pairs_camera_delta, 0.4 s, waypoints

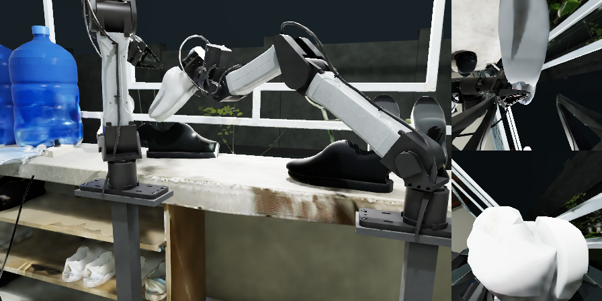R -101 -257 1089, -35 -42 84, 58 60 54, 78. L -214 -268 1041, 77 38 51, -34 -43 84, 95. Camera 241, 0 -98 -18

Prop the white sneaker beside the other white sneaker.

R: position x=+0 y=+2 z=+0 rotation rx=-0.2 ry=+0.0 rz=-0.2 grip=-41 | L: position x=+10 y=+15 z=+3 rotation rx=-0.1 ry=+0.1 rz=+0.1 grip=-1
